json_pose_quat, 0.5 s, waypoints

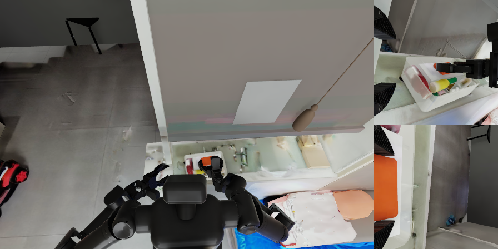R 399 -162 64, 82 10 -56, 12 -99 1, 98. L 301 96 143, 57 -72 -39, -59 -4 -80, 69. Camera -130 4 1331, 53 -3 -85, -5 -100 0
{"right": {"position": [0.399, -0.162, 0.064], "rotation": [0.026, -0.882, -0.055, -0.468], "gripper": 0.098}, "left": {"position": [0.301, 0.096, 0.143], "rotation": [0.046, -0.464, 0.692, -0.551], "gripper": 0.069}}

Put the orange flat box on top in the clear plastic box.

{"right": {"position": [0.400, -0.161, 0.063], "rotation": [0.030, -0.881, -0.053, -0.470], "gripper": 0.105}, "left": {"rotation": [0.045, -0.464, 0.692, -0.551], "gripper": 0.070}}
